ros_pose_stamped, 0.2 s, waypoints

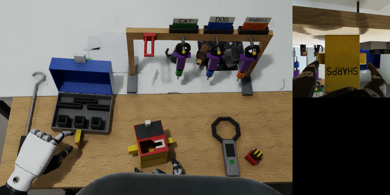R 312 12 57, 90 28 -33, -29 96 0, 87, tips 5 84 162, 3 186 171, 0 109 113, -18 110 112, -34 114 112. L 353 236 98, 54 -64 -54, 59 -17 79, 36, tips 15 89 167, 17 148 174, 13 100 115, 31 105 113, 47 106 109. Camera 103 25 872, 45 3 -89, 7 -100 0
right_pose: {position: {x: 0.3117, y: 0.0124, z: 0.0575}, orientation: {x: -0.120, y: 0.807, z: 0.086, w: 0.572}}
right_gripper: {position: 0.0873}
right_thumb: {thumb_x: 0.0052, thumb_y: 0.0838, thumb_z: 0.1621}
right_index: {index_x: 0.0034, index_y: 0.1858, index_z: 0.1713}
right_middle: {middle_x: 0.0000, middle_y: 0.1087, middle_z: 0.1132}
right_ring: {ring_x: -0.0180, ring_y: 0.1104, ring_z: 0.1120}
right_little: {little_x: -0.0339, little_y: 0.1137, little_z: 0.1122}
left_pose: {position: {x: 0.3532, y: 0.2363, z: 0.0985}, orientation: {x: 0.761, y: 0.440, z: 0.086, w: 0.470}}
left_gripper: {position: 0.0361}
left_thumb: {thumb_x: 0.0148, thumb_y: 0.0887, thumb_z: 0.1674}
left_index: {index_x: 0.0166, index_y: 0.1476, index_z: 0.1743}
left_middle: {middle_x: 0.0132, middle_y: 0.1005, middle_z: 0.1154}
left_ring: {ring_x: 0.0308, ring_y: 0.1054, ring_z: 0.1134}
left_little: {little_x: 0.0471, little_y: 0.1057, little_z: 0.1089}

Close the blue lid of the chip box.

right_pose: {position: {x: 0.3118, y: 0.0125, z: 0.0577}, orientation: {x: -0.119, y: 0.807, z: 0.087, w: 0.572}}
right_gripper: {position: 0.0914}
right_thumb: {thumb_x: 0.0052, thumb_y: 0.0845, thumb_z: 0.1620}
right_index: {index_x: 0.0034, index_y: 0.1857, index_z: 0.1713}
left_pose: {position: {x: 0.3682, y: 0.2348, z: 0.1067}, orientation: {x: 0.767, y: 0.451, z: 0.065, w: 0.451}}
left_gripper: {position: 0.0422}
left_thumb: {thumb_x: 0.0148, thumb_y: 0.0890, thumb_z: 0.1674}
left_index: {index_x: 0.0166, index_y: 0.1469, index_z: 0.1742}
